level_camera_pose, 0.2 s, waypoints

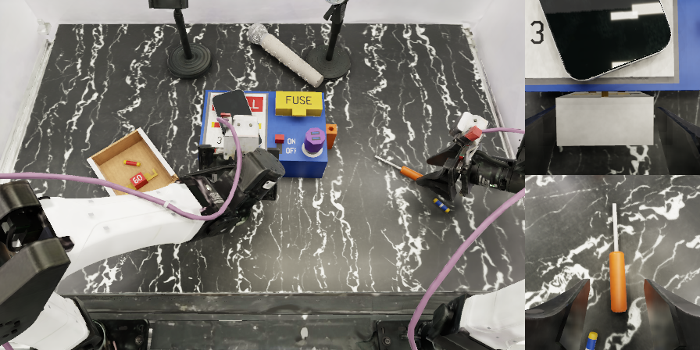R 341 663 321, -71 50 49, 57 1 82, 53. L -41 662 309, 4 62 78, 100 0 -5, 89. Camera 717, 0 91 42, 100 0 0
R585666330429550549557501582053 L490666327504562578600500495089

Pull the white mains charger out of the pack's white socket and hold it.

L489665328504562579600500495048
